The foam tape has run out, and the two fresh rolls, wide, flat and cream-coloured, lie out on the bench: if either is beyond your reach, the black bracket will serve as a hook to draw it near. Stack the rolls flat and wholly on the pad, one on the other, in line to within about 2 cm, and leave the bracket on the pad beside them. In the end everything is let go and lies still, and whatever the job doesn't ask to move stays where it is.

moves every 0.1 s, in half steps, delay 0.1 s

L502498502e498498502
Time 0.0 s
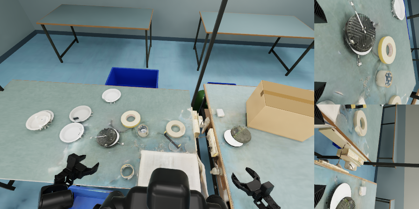C550 R625738326471528592595499531094e585752216 L406741341535559573589502455095e405731223

L503496510502504502500e489494507
L508490525502506502500e477486516
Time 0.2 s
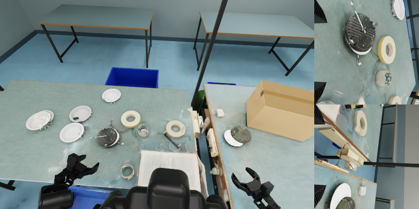C550 R625738326471528592595499531094e585752216 L407740343536559573589503454095e404730224

L514488535502508502500e462478525
L519486545502512504500e455470535
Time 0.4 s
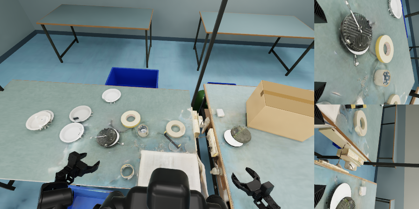C550 R625738326471528592595499531094e585752216 L408739346537559572588504452095e401728226

L526482556504514504500e449464545
L538480565504516504500e444458554
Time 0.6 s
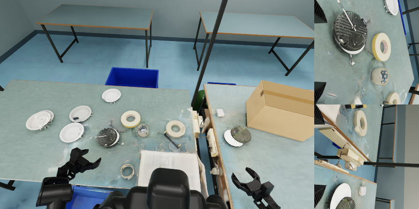C550 R625738326471528592595499531094e585752216 L411737351539558571585506448095e396725231

L547480569504518504500e443452564
L557478574504520502500e443446576
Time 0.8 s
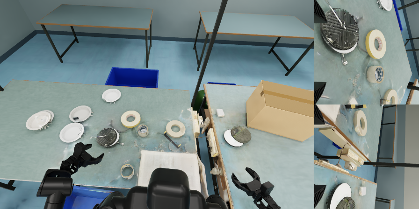C550 R625738326471528592595499531094e585752216 L417734361544557569580509441095e389719239

L567480579502518500500e446440586
L579486582500518500500e451438599
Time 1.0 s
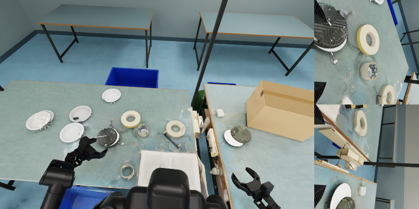C550 R625738326471528592595499531094e585752216 L422732367547556568578510438095e385714246

L591490580500518500500e461436608
L599494579498516500500e472436616
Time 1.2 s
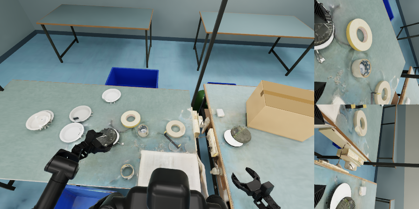C550 R625738326471528592595499531094e585752216 L434730377552556564573510432095e380706259

L609500576496516500500e484436623
L617506572494514500500e497438628
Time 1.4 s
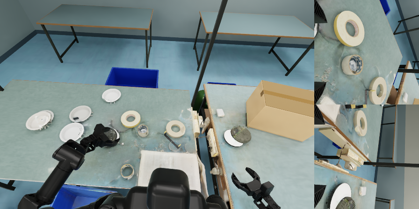C550 R625738326471528592595499531094e585752216 L446729385556557561569509428095e379700272

L622516567492510497500e511442629
L624524559492508499500e525450626
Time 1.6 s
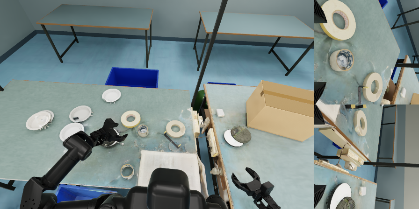C550 R625738326471528592595499531094e585752216 L456730390558557558567507426095e380695282

L627530551492508499500e538454625
L627536543490506501500e550458620
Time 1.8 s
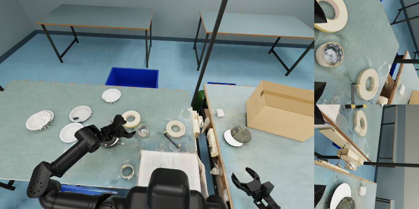C550 R625738326471528592595499531094e585752216 L472733397560559554565504424095e384689298

L624540537490502503500e560464614
L622544528490502503500e567472605
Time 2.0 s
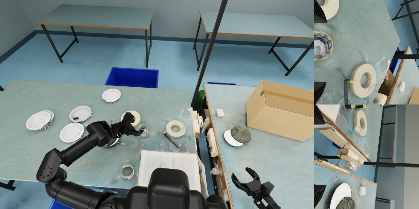C550 R625738326471528592595499531094e585752216 L482736400559561553565503424095e389686307

L615550518490500503500e572480595
L605550511490498505500e574484583
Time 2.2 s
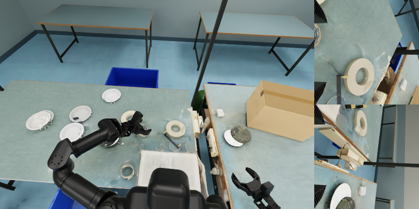C550 R625738326471528592595499531094e585752216 L494740402559563551565501424095e396684316

L598552505492498505500e573490573
L588548502494498506500e570494561
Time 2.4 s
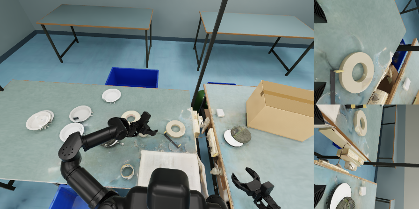C550 R625738326471528592595499531094e585752216 L507746402557566549565500424095e405682326

L574546497494498506500e565496551
L562538496494498506500e557498540
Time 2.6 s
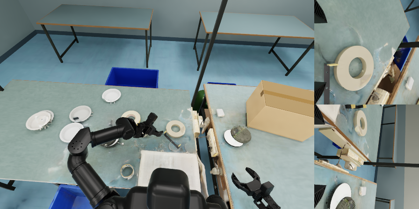C550 R625738326471528592595499531094e585752216 L513749402556568548566500425095e410682329

L548532495496498506500e548500531
L534524496e535502520
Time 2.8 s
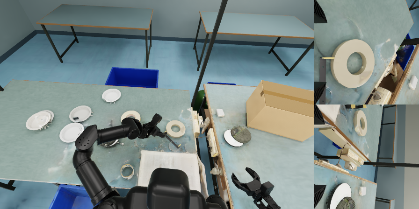C550 R625738326471528592595499531094e585752216 L518752401554570547566500425095e415682333

L518516497e519502511
L506508500e508502505
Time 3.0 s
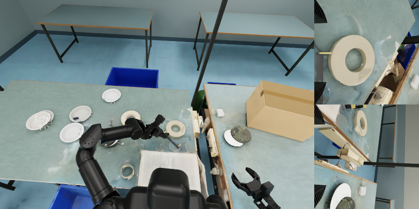C550 R625738326471528592595499531094e585752216 L520754401554570547566500425095e417682334

hold
hold
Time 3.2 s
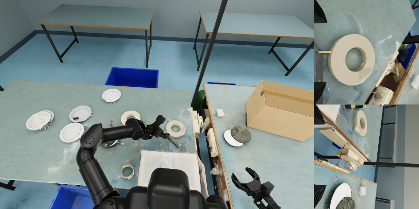C550 R625738326471528592595499531094e585752216 L520754401553570547566500425095e418682334

hold
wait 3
L502512502498500500467
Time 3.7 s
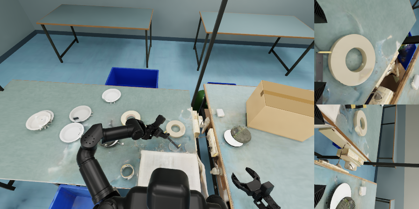C550 R625738326471528592595499531094e585752216 L520754401553570547566500425095e418682334

L504524504498500500467
L504526504498502502471
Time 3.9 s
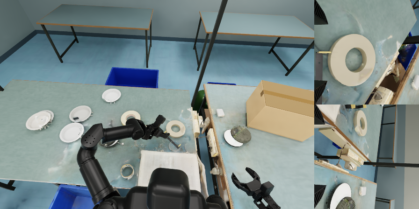C550 R625738326471528592595499531094e585752216 L521757402554570547566499425071e419683335

L502528504498502502484
L502530506
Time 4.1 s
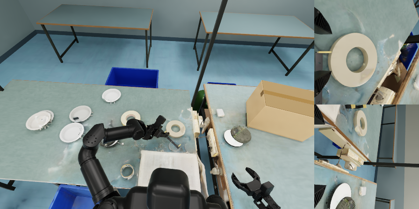C550 R625738326471528592595499531094e585752216 L521758402554571546566499425062e420684336

L500530504
L502530504500502500481
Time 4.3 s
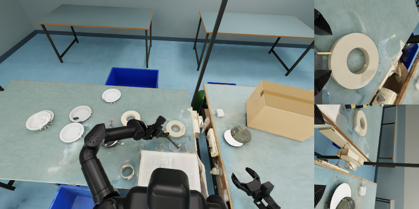C550 R625738326471528592595499531094e585752216 L521761403553571546566499425062e420685336

L502530506500502500481
L502530504498502500484
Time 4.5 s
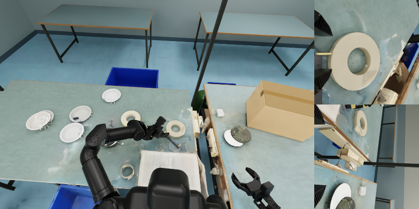C550 R625738326471528592595499531094e585752216 L522764404554571546565499424049e421687337

L502522502498502500494
L500518504
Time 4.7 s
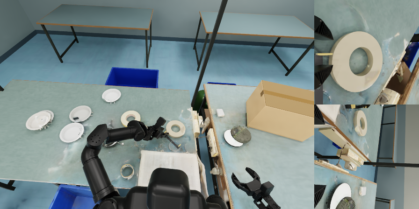C550 R625738326471528592595499531094e585752216 L522766404554571545565499424043e422688337

L500510502500500502460
L498506500500500502460
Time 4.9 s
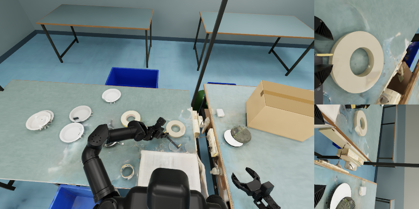C550 R625738326471528592595499531094e585752216 L522767404554571545565499424034e422688337

L498502498500500500466
L498502500500500500485
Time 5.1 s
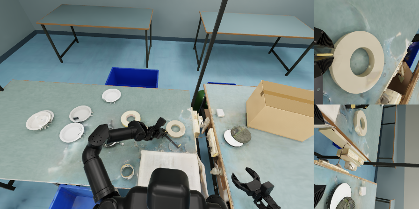C550 R625738326471528592595499531094e585752216 L522767404554571545565499424003e422688337

hold
hold
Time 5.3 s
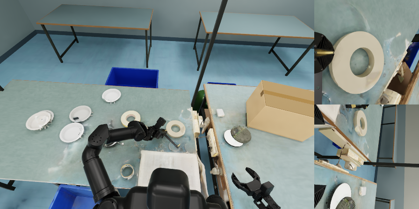C550 R625738326471528592595499531094e585752216 L522767404554571545565499424003e422688337

hold
L498488498
L498472498
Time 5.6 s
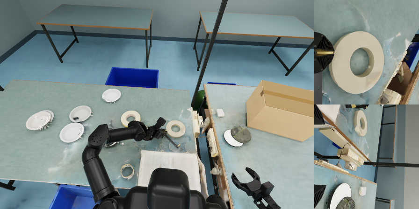C550 R625738326471528592595499531094e585752216 L522767404554571545565499424003e422688337

L500442500
L502420502
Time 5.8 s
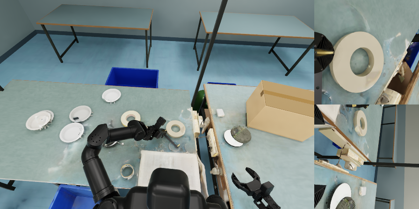C550 R625738326471528592595499531094e585752216 L522763404554572544565498424003e422685337

L502442504
L502476502
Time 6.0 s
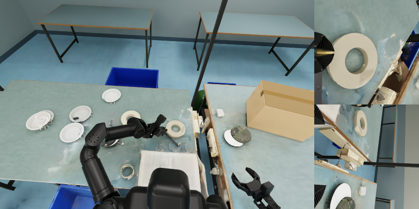C550 R625738326471528592595499531094e585752216 L522756404554571545565499424003e421683336

hold
hold
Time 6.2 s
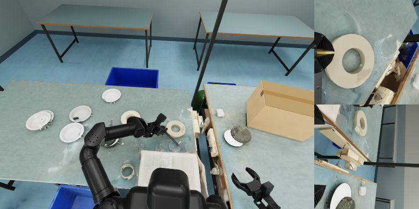C550 R625738326471528592595499531094e585752216 L522756404554571545565499424003e421682336

L495500488500504500498e490500495
L481502459500514500498e465500482
L463506419500528500498e436500464
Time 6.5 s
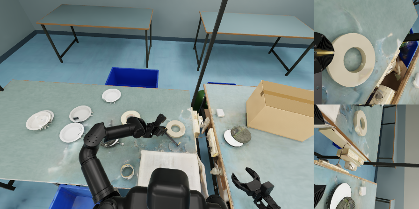C550 R625738326471528592595499531094e585752216 L521756401556571543561499421003e417682334

L450508380500538502498e416502444
L448508352500544502498e407506429
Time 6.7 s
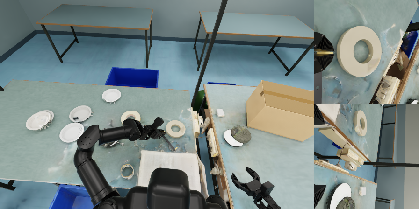C550 R625738326471528592595499531094e585752216 L515757390561571535550499414003e410683329

L455502341500544498498e411512422
L462500347500540498498e423516423
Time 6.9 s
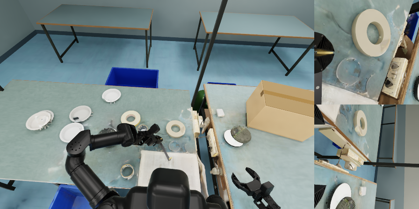C550 R625738326471528592595499531094e585752216 L510758370567571522532500405003e399685319

L473498372500532498498e442514434
L486496419500520498498e465510457
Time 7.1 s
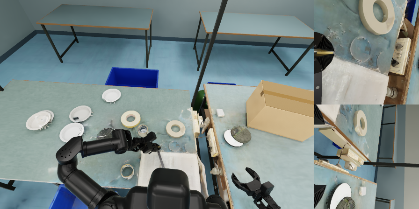C550 R625738326471528592595499531094e585752216 L508758360569571516524499403003e394686315

L494496466500508500498e487504483
L499498492
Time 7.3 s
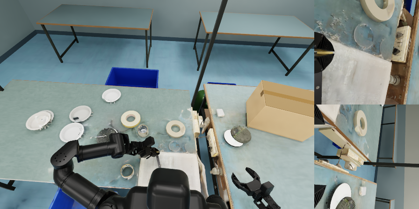C550 R625738326471528592595499531094e585752216 L507758356569571514521499402003e392686312

hold
hold
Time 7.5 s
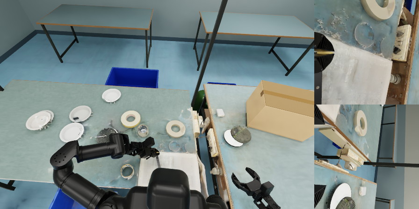C550 R625738326471528592595499531094e585752216 L507758356569571514520499402003e392686312

hold
L500508502
L498518504
L498526504
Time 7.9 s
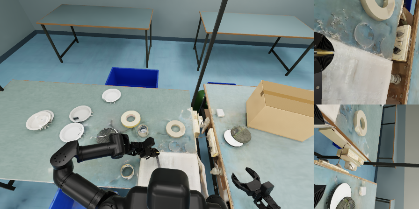C550 R625738326471528592595499531094e585752216 L507759356569571514520500402003e392687312

L498526504
L498522504
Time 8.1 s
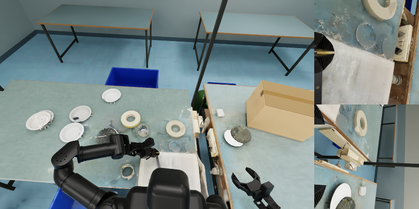C550 R625738326471528592595499531094e585752216 L506761357569571514520500402003e392688313

L498520502
L498512500500500500531
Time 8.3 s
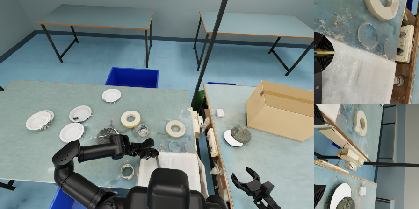C550 R625738326471528592595499531094e585752216 L506763357569571514520500402005e393688313

L500506500500500500531
L500502500500500500525
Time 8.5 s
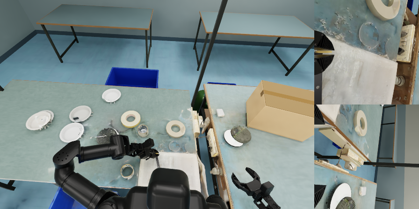C550 R625738326471528592595499531094e585752216 L506764357569571514520500402023e393689313

L500502500498500500510
hold
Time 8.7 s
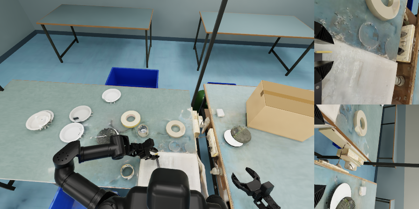C550 R625738326471528592595499531094e585752216 L506764357569571514520500402032e393689313

hold
hold
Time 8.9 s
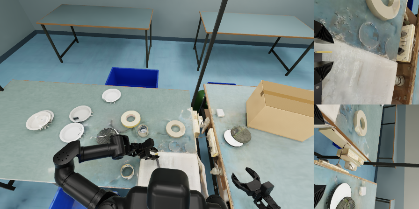C550 R625738326471528592595499531094e585752216 L506764357569571514520500402032e393688313

hold
L500462500
L500420500
L474412500506500498540
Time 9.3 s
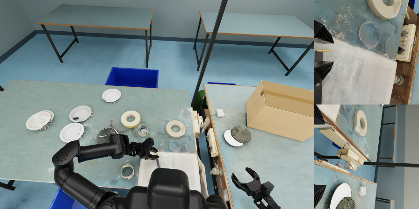C550 R625738326471528592595499531094e585752216 L506757356569571513521497402032e392686311

L442432492506500498540
L456468493502500500539
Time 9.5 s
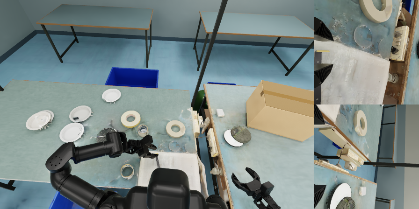C550 R625738326471528592595499531094e585752216 L500751355569571513520498402059e389686306

L490486501502500500521
L500498500502500500510
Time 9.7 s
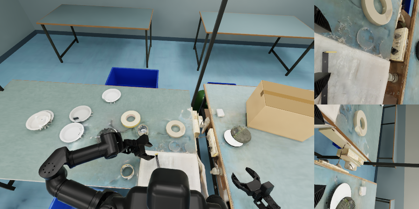C550 R625738326471528592595499531094e585752216 L499749355570570514520499402077e387686303

L500498500
hold
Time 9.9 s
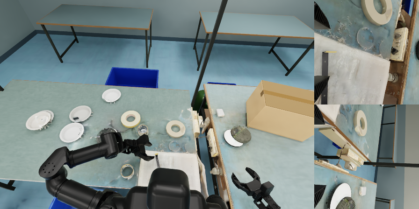C550 R625738326471528592595499531094e585752216 L499749355570570514521500402080e387686303

hold
hold
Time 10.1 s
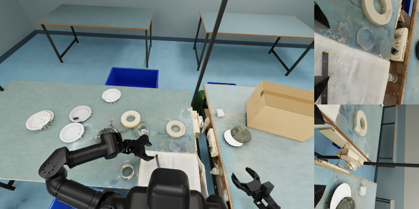C550 R625738326471528592595499531094e585752216 L499749355570570514521500402080e387686303

L497498512500498500500e502498504
L487496547502490502500e505500510
L473496594506478502500e509502519
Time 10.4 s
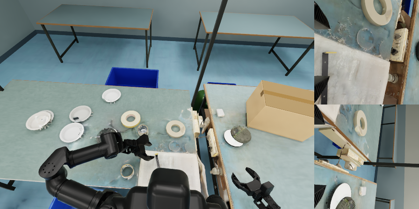C550 R625738326471528592595499531094e585752216 L498749359569571516523500403080e387686304

L459496631508466503500e512506525
L441496658508458503500e516510531
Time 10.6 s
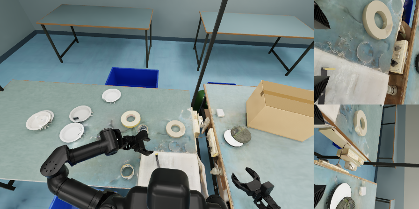C550 R625738326471528592595499531094e585752216 L494748372566571527534504406080e389686306

L426494675506452502500e521516538
L409496682504448500500e523522540
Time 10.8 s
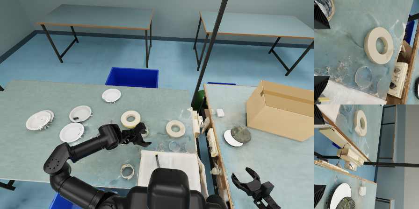C550 R625738326471528592595499531094e585752216 L484747394558570542553507416080e391688311

L396500677504444498500e525528540
L382510664500442498500e525532538
